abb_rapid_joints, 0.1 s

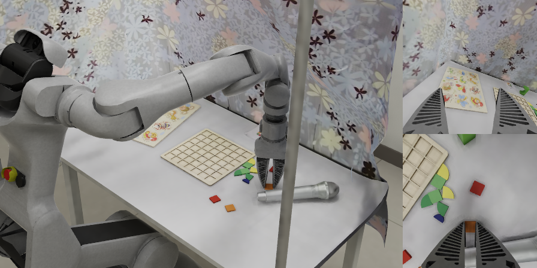R joints 34 -25 -138 -64 99 -58 21, 561 -257 16, 0 1 -100, 60 -80 -1, 22. L joints 140 -18 -9 -167 -16 31 -10, 360 267 171, 93 2 -36, 14 -94 31, 119. Camera -683 -1147 1235, 60 57 -57, 69 -73 0
T_ROB_R: MoveAbsJ [34.0,-25.1,-137.8,-64.0,99.4,-58.4,21.2], vmax, fine, tool0;
T_ROB_R: g_MoveTo 21.7;
T_ROB_L: MoveAbsJ [140.2,-18.5,-9.0,-166.9,-16.4,30.7,-10.2], vmax, fine, tool0;
T_ROB_L: g_MoveTo 119.0;

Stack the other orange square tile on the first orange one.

T_ROB_R: MoveAbsJ [35.0,-24.9,-137.9,-64.2,98.7,-59.0,22.4], vmax, fine, tool0;
T_ROB_R: g_MoveTo 14.7;
